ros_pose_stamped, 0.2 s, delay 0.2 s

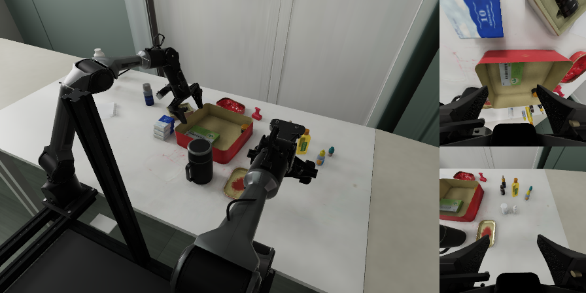R 228 -296 195, 64 0 -76, 0 -100 0, 97. L 432 103 115, 5 -34 -94, 99 -9 8, 99. Camera -285 -358 703, 67 32 -67, 43 -90 0
right_pose: {position: {x: 0.2279, y: -0.2957, z: 0.1947}, orientation: {x: 0.939, y: 0.001, z: 0.343, w: 0.000}}
right_gripper: {position: 0.0966}
left_pose: {position: {x: 0.4325, y: 0.1032, z: 0.1154}, orientation: {x: 0.730, y: 0.661, z: -0.095, w: 0.144}}
left_gripper: {position: 0.0989}

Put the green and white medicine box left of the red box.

right_pose: {position: {x: 0.2280, y: -0.2959, z: 0.1948}, orientation: {x: 0.939, y: 0.001, z: 0.343, w: 0.001}}
right_gripper: {position: 0.0964}
left_pose: {position: {x: 0.4363, y: 0.0750, z: 0.0881}, orientation: {x: 0.735, y: 0.663, z: -0.088, w: 0.109}}
left_gripper: {position: 0.0993}
